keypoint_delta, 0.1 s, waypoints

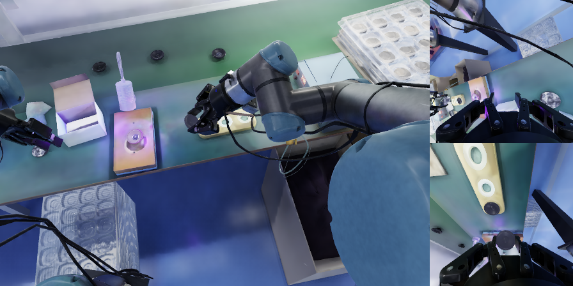R -86 647 446, -66 75 3, 4 7 -100, 49. L -463 649 386, 50 87 0, -86 49 12, 56. Camera 751, -3 86 50, 100 4 0

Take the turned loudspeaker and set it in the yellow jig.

R508499521530526452530519531 L493502499455505511466531512
